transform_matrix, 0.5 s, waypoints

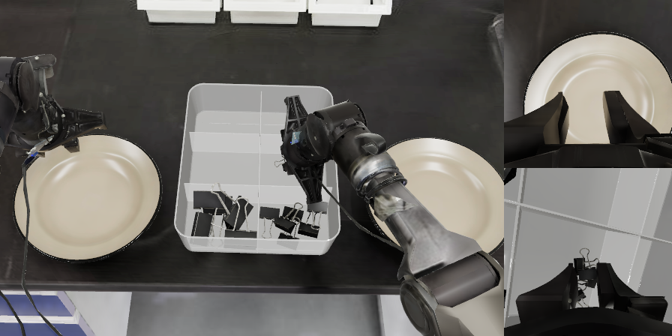R 541 -38 37, 39 19 -90, 88 21 42, 17. L 485 306 137, 28 0 -96, 18 -98 5, 28. Camera 3 18 853, 53 1 -84, 2 -100 1
right matrix: -0.268 0.882 0.388 0.541 0.959 0.206 0.193 -0.038 0.091 0.423 -0.901 0.037; gripper: 0.017
left matrix: 0.943 0.179 0.281 0.485 0.185 -0.983 0.003 0.306 0.276 0.049 -0.960 0.137; gripper: 0.028

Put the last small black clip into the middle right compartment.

right matrix: -0.269 0.881 0.389 0.540 0.959 0.207 0.194 -0.038 0.090 0.425 -0.901 0.038; gripper: 0.032
left matrix: 0.943 0.177 0.282 0.485 0.184 -0.983 0.004 0.306 0.278 0.048 -0.959 0.137
